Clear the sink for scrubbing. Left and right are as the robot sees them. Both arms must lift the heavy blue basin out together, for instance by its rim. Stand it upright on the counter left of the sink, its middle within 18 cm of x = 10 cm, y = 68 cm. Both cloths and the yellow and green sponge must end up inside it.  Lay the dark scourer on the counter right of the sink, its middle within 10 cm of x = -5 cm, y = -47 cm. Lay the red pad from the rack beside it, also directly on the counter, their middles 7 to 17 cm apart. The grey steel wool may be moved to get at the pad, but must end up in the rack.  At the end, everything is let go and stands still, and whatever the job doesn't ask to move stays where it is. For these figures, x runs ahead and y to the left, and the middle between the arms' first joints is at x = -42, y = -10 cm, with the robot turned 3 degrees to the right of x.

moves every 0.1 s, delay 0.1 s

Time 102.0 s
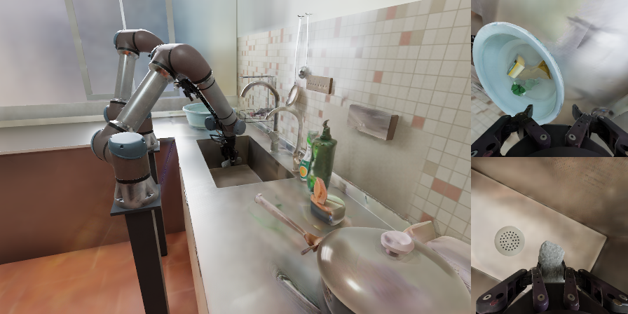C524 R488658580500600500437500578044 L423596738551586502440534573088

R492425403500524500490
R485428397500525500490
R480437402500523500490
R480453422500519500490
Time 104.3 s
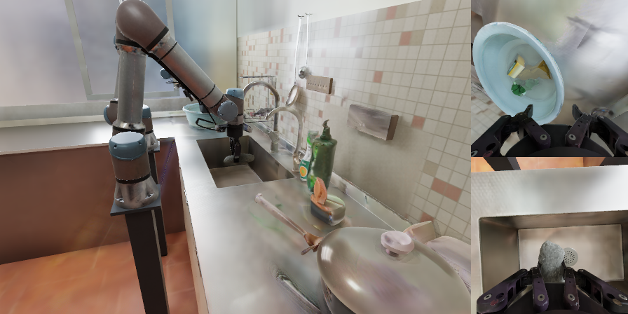C524 R498628515500600500482500598043 L423596738551586502440534573088

R523490403500518500490
R517490389500520500490
R508491382500522500490
R500492372500524500490
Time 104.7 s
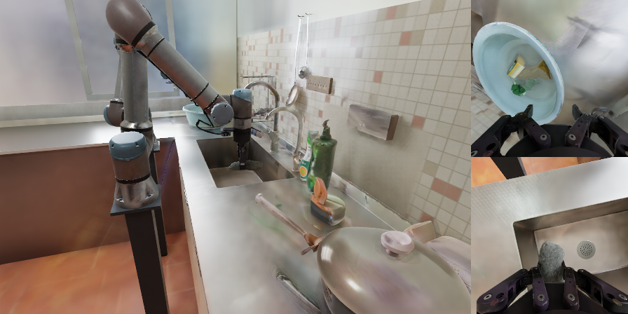C524 R504626488500600500499500600043 L423596738551586502440534573088

R496494398500519500490
R488495401500520500490
R482496409500519500490
R478497414500518500490
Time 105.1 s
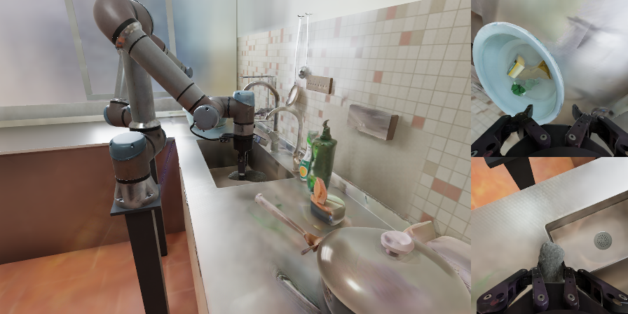C524 R503624462500600500517500599042 L423596738551586502440534573088

R477498425500516500490
R480499443500513500490
R486500463500508500490
R491500479500505500490
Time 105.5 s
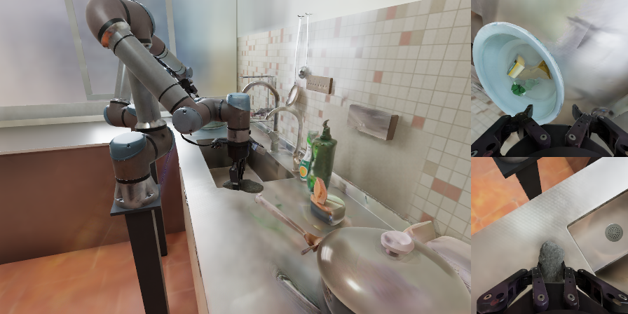C524 R498624445500600500530500596042 L423596738551586502440534573088

R495500489
R497500495
R498500498
hold
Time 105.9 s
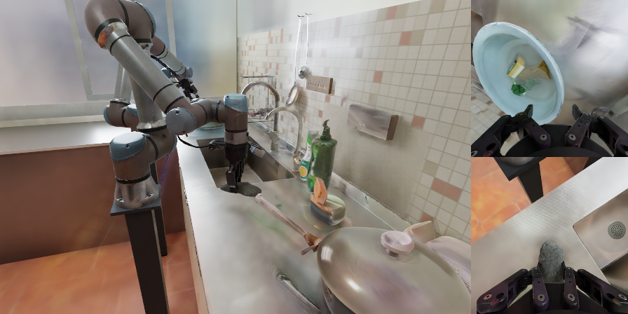C524 R496623442500600500532500595042 L423596738551586502440534573088

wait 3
R500506500
R501512500
R501518500
R501522500
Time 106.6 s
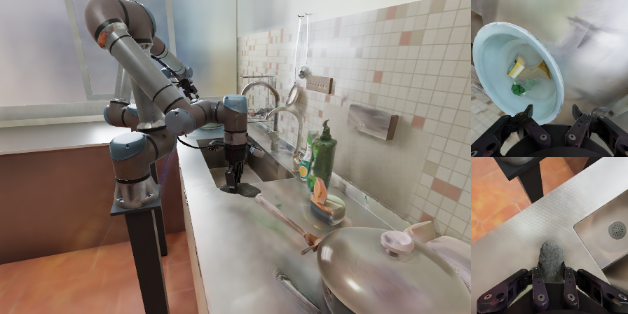C524 R496625442500600500532500595042 L423596738551586502440534573088

R501523500
R500522500
R500518500
R500513501500500500540
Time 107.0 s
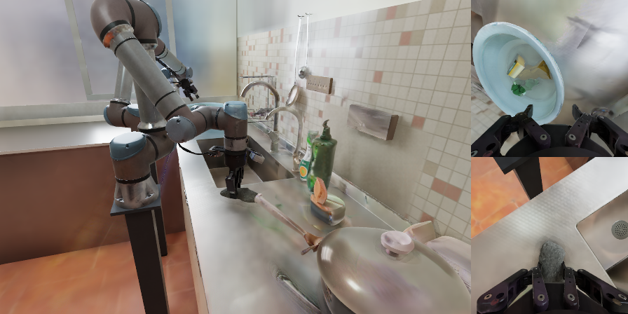C524 R496630442500600500532500595042 L423596738551586502440534573088

R500508500500500500540
R501504500500500500540
R501502500500500500540
R501501500500500500537
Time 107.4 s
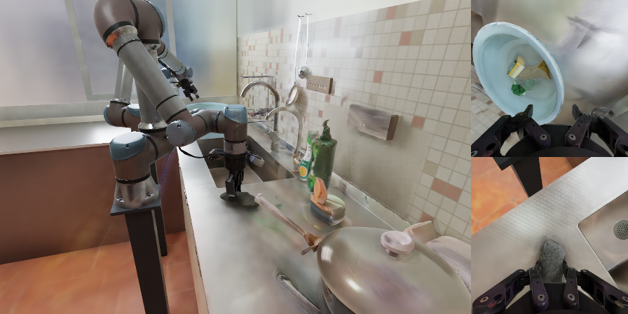C524 R496632442500600500532500595065 L423596738551586502440534573088

R501501500500500500522
R500500500500500500508
R500500500500500500506
hold
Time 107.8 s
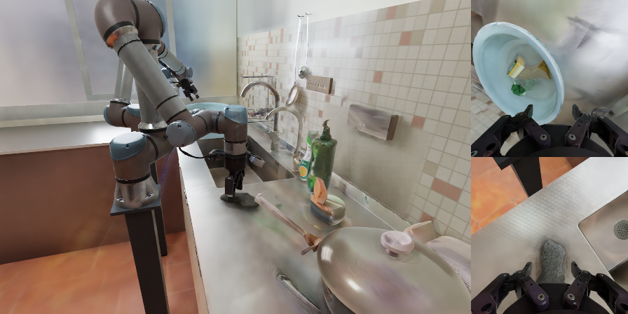C524 R496632442500600500532500595087 L423596738551586502440534573088

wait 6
R500494500
R500488500
R501482500
R501478500
R501476500
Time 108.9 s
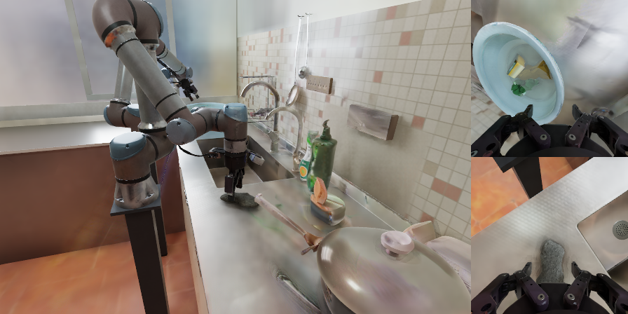C524 R496629442500600500532500595087 L423596738551586502440534573088

R501476500
R500477500
R500483500
R500489500
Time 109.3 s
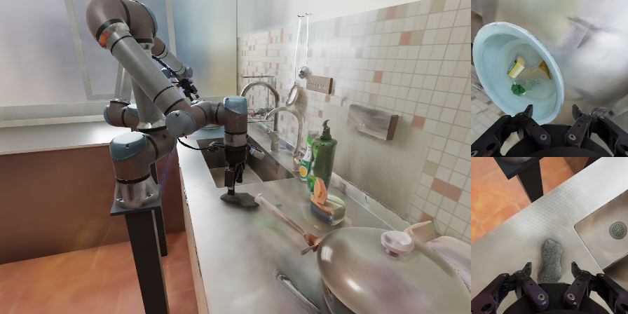C524 R496624442500600500532500595087 L423596738551586502440534573088

R500494500
R501497500
hold
hold
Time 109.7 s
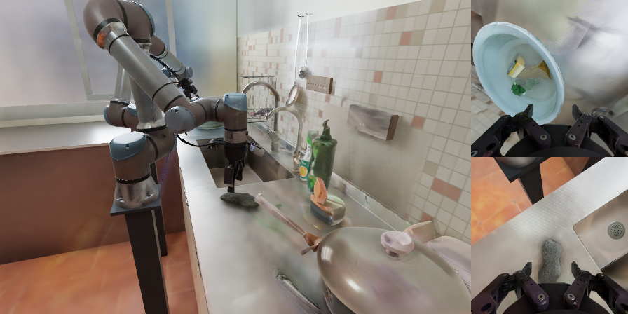C524 R496622442500600500532500595087 L423596738551586502440534573088

hold
R500493495
R498477480500499500500
R494456463
R487437449500497500500
R481428446500497500500
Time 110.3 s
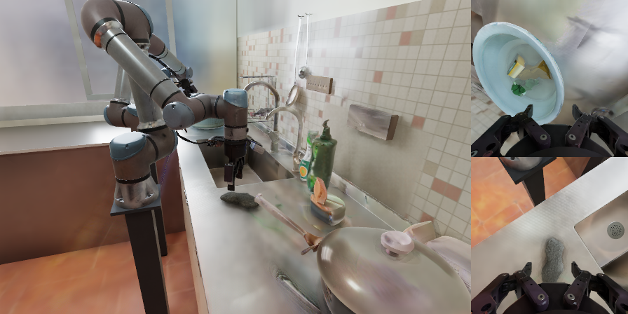C524 R496616437500600500531500595087 L423596738551586502440534573088

R479436453500497500500
R483453467
R488471480
R493485490
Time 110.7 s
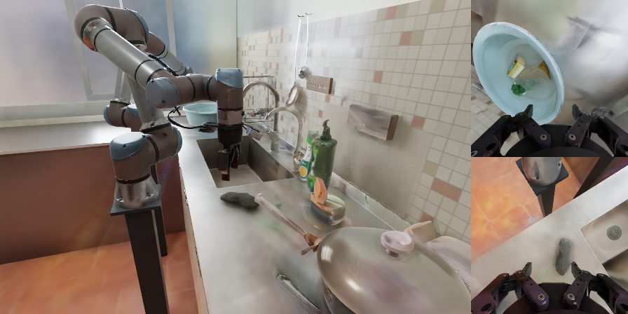C524 R491601427500600500529500596087 L423596738551586502440534573088

R497493495
R498497498
hold
hold
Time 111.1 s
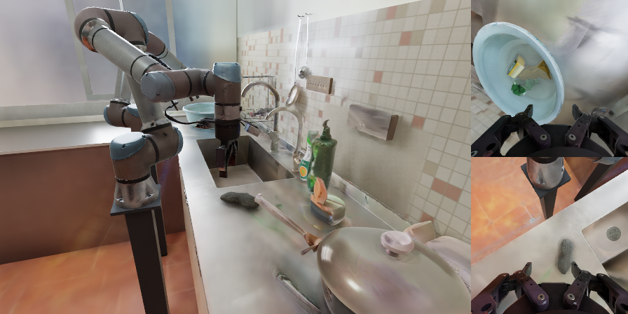C524 R490599425500600500528500596087 L423596738551586502440534573088

hold
hold
hold
hold
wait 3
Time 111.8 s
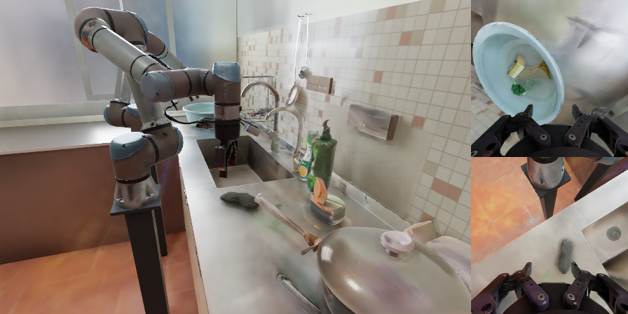C524 R490600426500600500528500596087 L423596738551586502440534573088

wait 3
L508499496501501500500
L530495482503503501500
L560489460507505501500
L591483432511508501500
L579485439510507500500
L594480415513509498500
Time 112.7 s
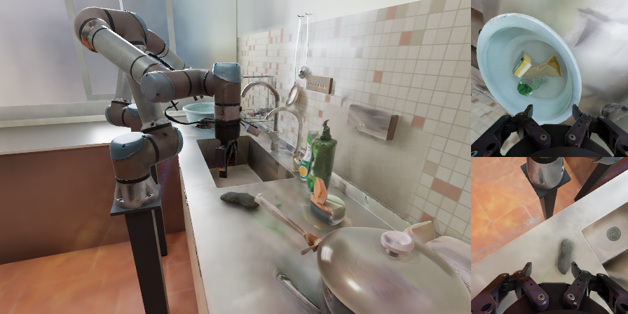C524 R490600426500600500528500596087 L438593728551586505444529577088

L602476391516510495500
L582480408513508496500
L585477386514509493500
L559483414510507494500
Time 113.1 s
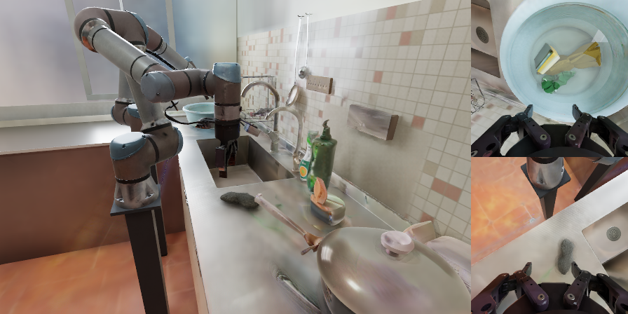C524 R490600426500600500528500596087 L459588705554584510450522584088

L559480395511508490500
L554478382511509487500
L541482403509507489500
L534481399508507488500
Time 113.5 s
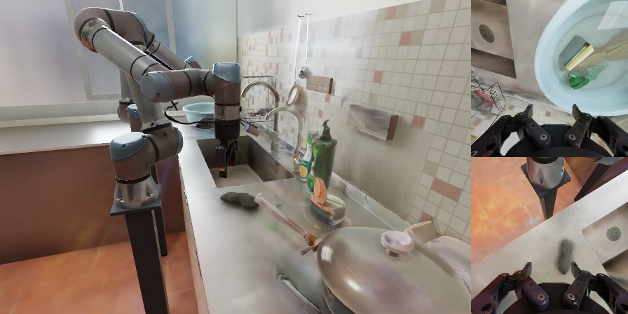C524 R490600426500600500528500596087 L473583679561578514458517589088

L524483409506507488500
L516486425504506489500
L510491447502504492500
L505495468501502495500
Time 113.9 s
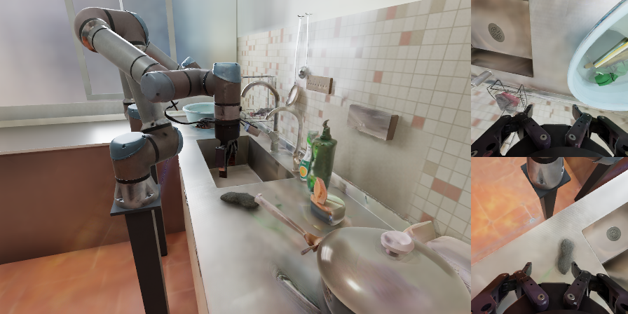C524 R490600426500600500528500596087 L479580659569571514464517592088

L502497483
L501499492
L500499496
hold
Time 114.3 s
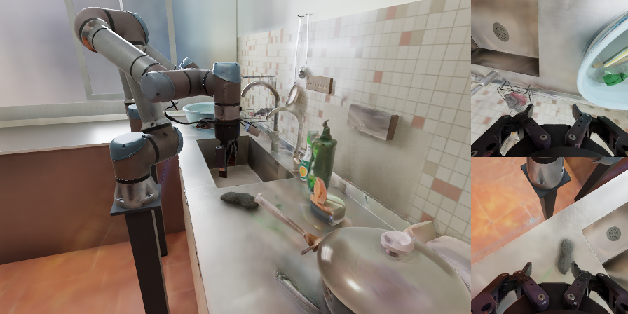C524 R490600426500600500528500596087 L479579655571569514465517592088

hold
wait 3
L512502497502502500500
L541506485506504498500
L579510465512508495500
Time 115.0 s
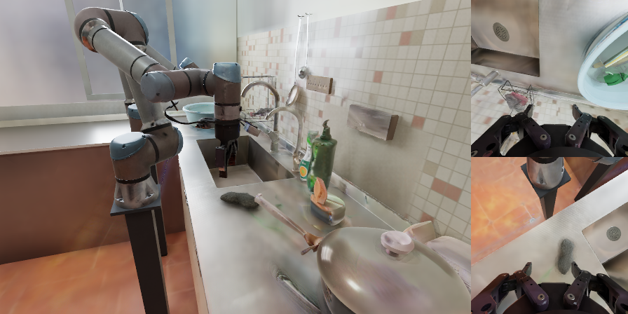C524 R490600425500600500528500596087 L480579654571569514466517592088

L614514438516511492500
L599512444514510492500
L607514424515510490500
L599515415513510489500
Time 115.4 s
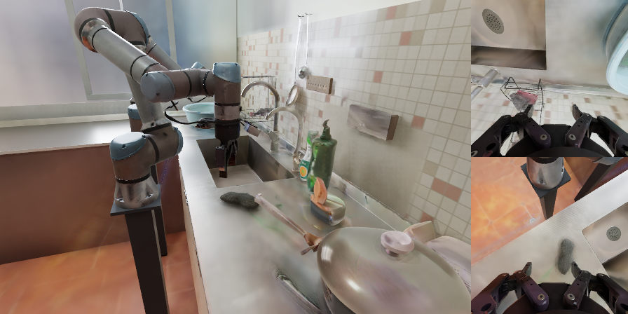C524 R490600425500600500528500596087 L504582642576563516474507596088

L575511430510508491500
L559510438507506492500
L537506458505504495500
L522504474503502497500
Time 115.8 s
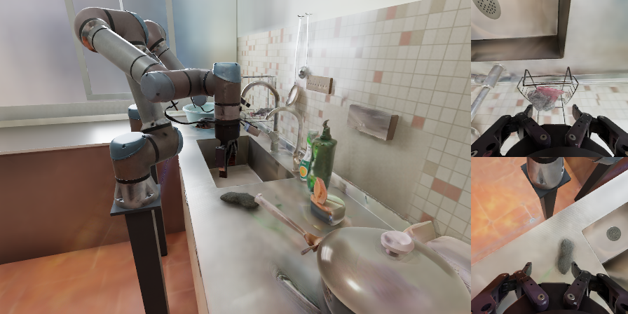C524 R490600425500600500528500596087 L521585625582556515481501598088

L512502486
L506501493
L503501497
L502500499
